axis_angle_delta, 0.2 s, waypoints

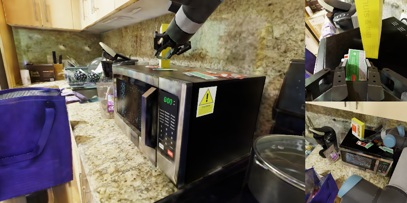R 805 -41 345, 30 77 -56, 86 -47 -19, 31. Camera 323 -449 349, 70 66 -28, 69 -72 3

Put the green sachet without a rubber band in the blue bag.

position: -0.1 0.0 0.3; rotation: -0.66 -0.73 -0.18 0.4; gripper: 0.0
